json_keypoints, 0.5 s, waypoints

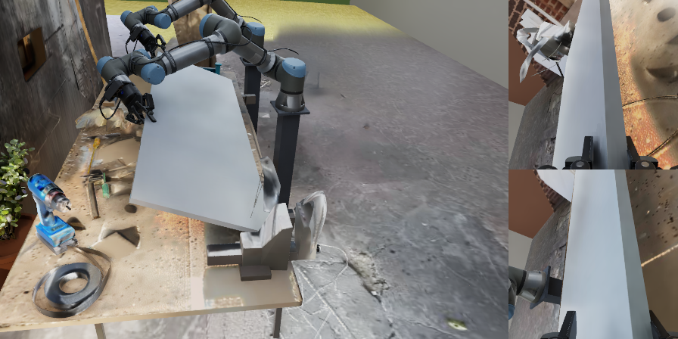R 610 65 165, -52 70 -49, 65 -5 -76, 59. L 691 821 153, -46 77 -45, 63 -7 -77, 28. Camera 681 2200 804, -23 -82 -53, -97 24 6
{"right": {"points": [671.6, -19.2, 223.1, 583.9, 67.3, 194.9, 635.1, 63.1, 134.4]}, "left": {"points": [746.6, 729.1, 206.3, 706.1, 819.6, 134.5, 676.0, 822.7, 171.2]}}

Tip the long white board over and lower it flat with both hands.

{"right": {"points": [673.6, -19.2, 218.4, 586.0, 67.3, 190.2, 636.4, 63.0, 130.1]}, "left": {"points": [748.4, 730.1, 203.6, 699.5, 821.6, 142.4, 686.6, 822.9, 158.1]}}
